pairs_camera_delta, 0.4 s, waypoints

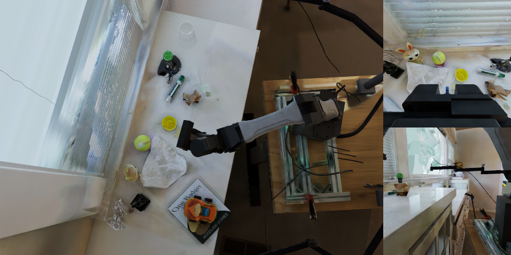R -21 53 1286, -74 -8 67, 26 -95 17, 6. Camera 1380, -1 -17 -99

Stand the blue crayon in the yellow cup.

position x=-65 y=-65 z=+4 rotation rx=+6.8 ry=-18.1 rz=+7.8 grip=-6
